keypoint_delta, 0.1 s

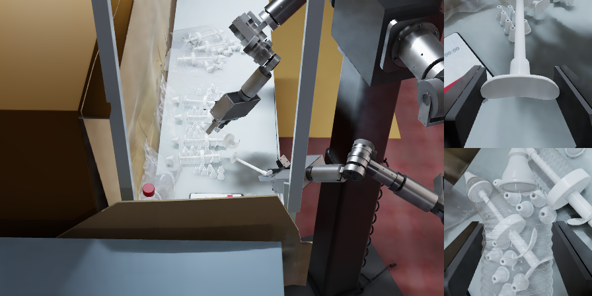R -25 1443 1584, -57 82 -5, 58 44 69, 38. L 133 1448 1395, -71 52 48, 62 13 78, 39. Camera 1548, 0 69 72, 100 0 0

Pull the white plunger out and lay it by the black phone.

R511505504524518526481484475 L491502496475496465524507525
